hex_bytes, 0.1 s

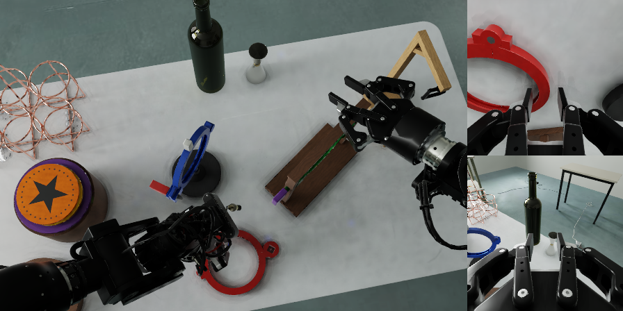R 179 690 323, -65 34 68, 70 -7 71, 36. L -33 987 127, 30 94 18, -51 0 86, 35. Camera 1011, 0 96 30, 100 0 0

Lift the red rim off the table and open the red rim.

80080080080080080097380580E820800800800958
